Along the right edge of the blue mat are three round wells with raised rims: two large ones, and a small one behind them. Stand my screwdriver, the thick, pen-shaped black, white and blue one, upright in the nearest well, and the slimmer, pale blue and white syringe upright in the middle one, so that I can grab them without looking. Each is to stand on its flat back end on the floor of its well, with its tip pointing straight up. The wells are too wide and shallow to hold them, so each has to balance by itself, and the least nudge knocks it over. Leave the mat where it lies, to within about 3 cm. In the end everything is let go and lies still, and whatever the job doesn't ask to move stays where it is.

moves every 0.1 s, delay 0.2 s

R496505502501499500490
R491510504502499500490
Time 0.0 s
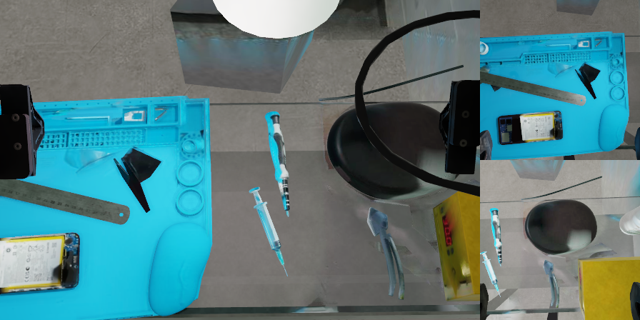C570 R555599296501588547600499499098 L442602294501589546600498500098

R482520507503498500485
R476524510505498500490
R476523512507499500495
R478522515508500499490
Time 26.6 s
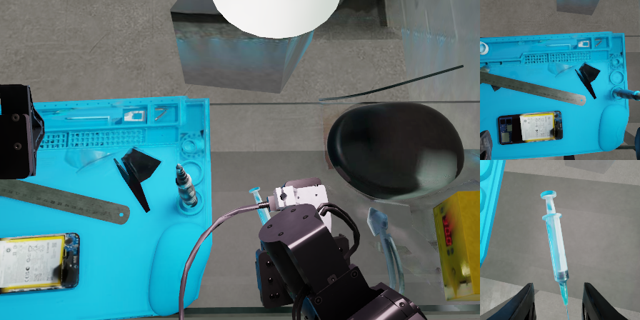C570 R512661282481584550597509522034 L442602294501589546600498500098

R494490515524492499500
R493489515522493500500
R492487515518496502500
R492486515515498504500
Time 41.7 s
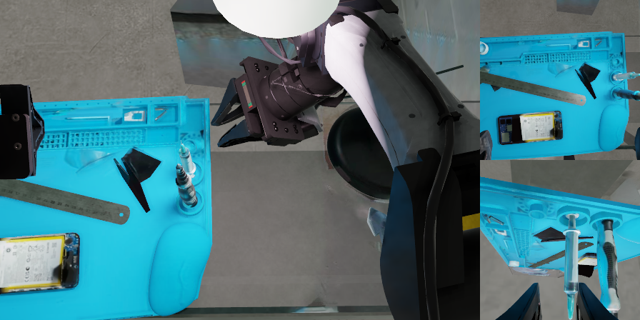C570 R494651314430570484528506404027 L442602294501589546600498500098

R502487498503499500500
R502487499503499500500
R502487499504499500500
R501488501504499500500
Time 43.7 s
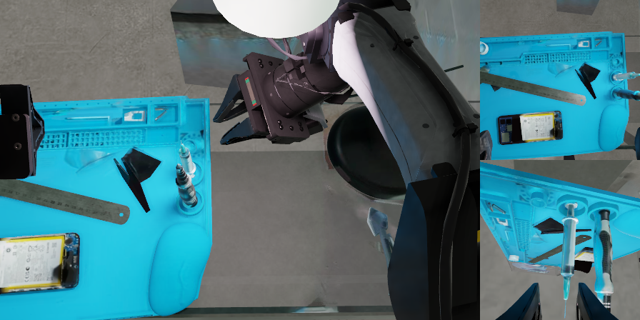C570 R494647313430570485529508405027 L442602294501589546600498500098

done
